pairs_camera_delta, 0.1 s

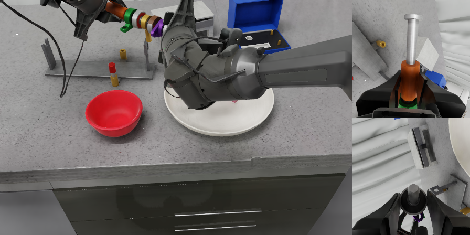R -4 -160 617, -13 -51 85, -18 86 48, 41. L -121 -219 679, 43 7 90, 39 -91 -11, 24. Camera 480, -2 -69 -72

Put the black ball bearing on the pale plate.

R: position x=+9 y=+5 z=-5 rotation rx=-0.1 ry=+0.0 rz=+0.0 grip=-41 | L: grip=-24
